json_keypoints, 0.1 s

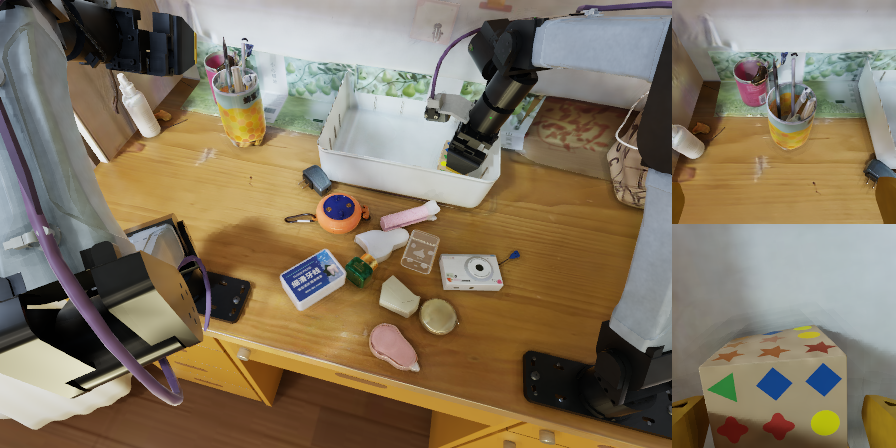R 367 -82 53, 4 21 -98, 98 -20 0, 72. L 190 360 302, 84 2 -55, 3 -100 0, 93. Camera -198 20 560, 56 13 -82, 25 -97 1
{"right": {"points": [361.7, -107.8, 170.4, 321.9, -73.4, 53.3, 411.9, -91.5, 53.3]}, "left": {"points": [89.8, 357.6, 367.1, 192.0, 303.9, 301.8, 188.6, 416.8, 301.4]}}

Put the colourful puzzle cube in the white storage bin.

{"right": {"points": [351.2, -109.7, 206.0, 318.5, -65.1, 89.9, 401.4, -106.0, 87.6]}, "left": {"points": [89.8, 357.6, 367.2, 192.0, 303.8, 301.9, 188.7, 416.7, 301.5]}}
